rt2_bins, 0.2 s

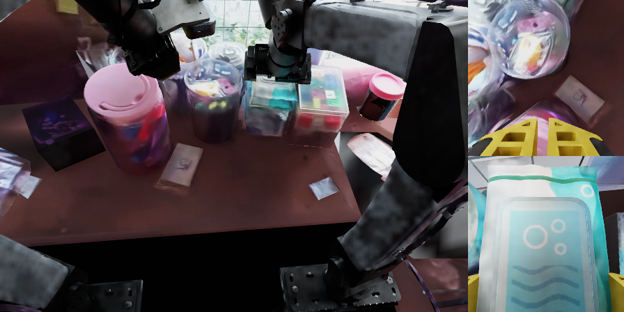R 418 -157 130, 53 -10 -84, -14 -99 3, 82. L 311 53 245, 31 -34 -89, -93 -32 -19, 4. Camera -74 2 555, 55 -10 -83, -9 -99 6

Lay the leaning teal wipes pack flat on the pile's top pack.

0 129 128 128 127 128 128 60 128 128 128 128 128 128 245
